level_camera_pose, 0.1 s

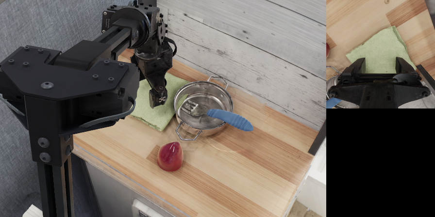R -24 573 439, -1 100 2, -43 -2 90, 52. Camera 612, 0 82 57, 100 0 0
R494643360499600502457498590052

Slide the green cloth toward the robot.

R493643360499600502457498590052
